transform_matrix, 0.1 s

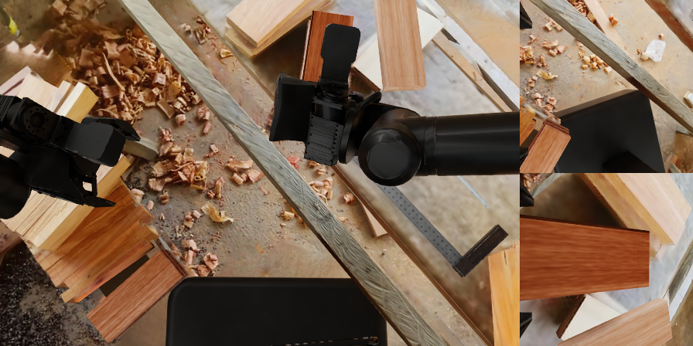R 499 -131 321, 55 -16 -82, -29 -96 0, 93. L 392 212 334, -21 -46 -87, -91 42 0, 105. Camera 191 18 1119, 22 -3 -98, -12 -99 0
right matrix: 0.786 -0.286 0.549 0.499 -0.234 -0.958 -0.163 -0.131 0.572 -0.001 -0.820 0.321; gripper: 0.093
left matrix: -0.363 -0.908 -0.210 0.392 -0.785 0.420 -0.455 0.212 0.501 -0.001 -0.865 0.334; gripper: 0.105

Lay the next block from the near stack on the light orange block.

right matrix: 0.784 -0.284 0.553 0.498 -0.235 -0.959 -0.160 -0.129 0.575 -0.004 -0.818 0.323; gripper: 0.104
left matrix: -0.363 -0.908 -0.209 0.392 -0.786 0.419 -0.454 0.212 0.500 0.000 -0.866 0.334
